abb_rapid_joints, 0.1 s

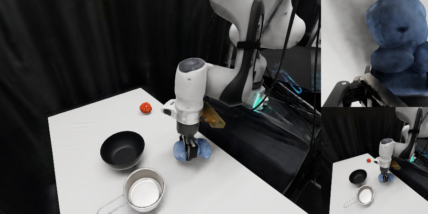R joints 9 18 -1 -147 -1 166 31, 432 68 53, 0 1 -100, 37 93 1, 72. Camera 723 355 533, -44 -70 -56, -83 55 -3
MoveAbsJ [9.1,18.4,-0.6,-146.9,-0.7,165.8,31.2], vmax, fine, tool0;
g_MoveTo 72.1;

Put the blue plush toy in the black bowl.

MoveAbsJ [9.0,18.5,-0.7,-146.6,-0.7,165.6,31.2], vmax, fine, tool0;
g_MoveTo 31.9;
